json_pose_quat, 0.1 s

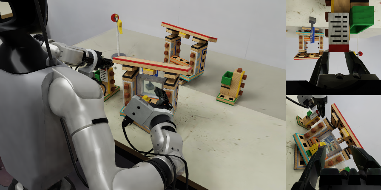R 224 -148 155, 68 73 5, 37 -40 84, 49. L 333 108 134, 87 3 -49, -4 100 -1, 30. Camera -253 -467 541, 67 49 -55, 59 -81 0
{"right": {"position": [0.224, -0.148, 0.155], "rotation": [0.065, 0.426, 0.542, 0.722], "gripper": 0.049}, "left": {"position": [0.333, 0.108, 0.134], "rotation": [0.506, -0.019, 0.862, 0.005], "gripper": 0.030}}

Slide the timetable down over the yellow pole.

{"right": {"rotation": [0.065, 0.426, 0.543, 0.721], "gripper": 0.050}, "left": {"position": [0.335, 0.113, 0.133], "rotation": [0.507, -0.019, 0.862, 0.005], "gripper": 0.000}}
